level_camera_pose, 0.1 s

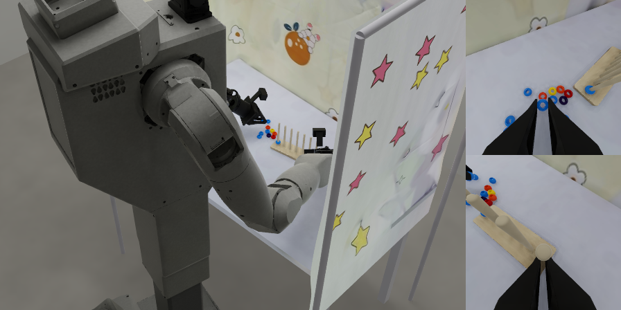R 289 1534 1598, -1 67 75, 100 1 1, 7. L 111 1515 1779, 73 66 17, 22 2 -98, 18. Base. Camera 1563, 0 69 72, 100 0 0
R572884649499567575600501501007 L528879695573566517522502402018 B500500500

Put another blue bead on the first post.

R572884649498567574600501501003 L526873694570564530536504407015
